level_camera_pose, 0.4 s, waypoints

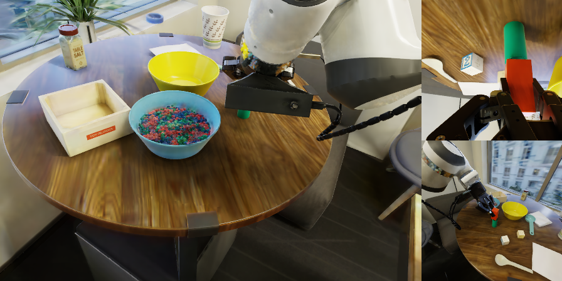R 118 297 539, 6 73 68, -100 1 8, 29. Camera 397, 7 66 75, 99 -10 0
R530574385506573568400501508029

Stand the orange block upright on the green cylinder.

R529574386507571570400500509000
